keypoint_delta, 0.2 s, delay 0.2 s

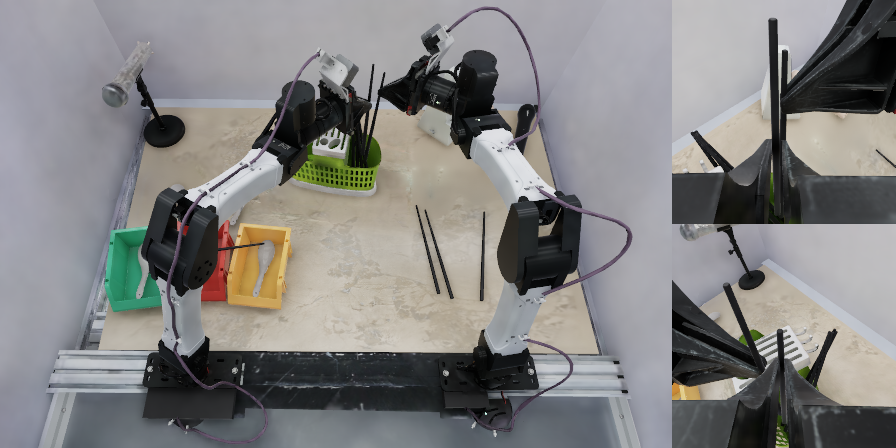R 104 659 664, -83 8 56, 56 24 79, 4. L 64 679 646, 74 4 67, 67 -9 -73, 6. Camera 975, 0 88 47, 100 0 0

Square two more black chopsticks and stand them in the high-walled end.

R500557510504496506499494499 L506557502495504506502501498
